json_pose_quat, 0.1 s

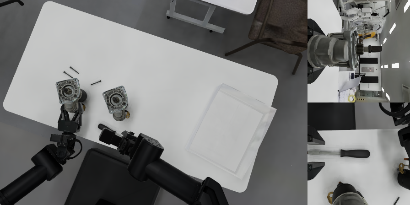R 336 13 80, 4 37 -93, 100 -8 1, 32. L 399 266 102, 97 24 1, 24 -97 0, 48. Camera 430 -98 1156, 9 4 -99, 36 -93 0
{"right": {"position": [0.336, 0.013, 0.080], "rotation": [0.127, -0.721, -0.666, -0.142], "gripper": 0.032}, "left": {"position": [0.399, 0.266, 0.102], "rotation": [0.086, -0.698, -0.084, -0.706], "gripper": 0.048}}

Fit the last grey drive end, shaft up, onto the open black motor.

{"left": {"position": [0.398, 0.264, 0.099], "rotation": [0.086, -0.702, -0.084, -0.702], "gripper": 0.003}}
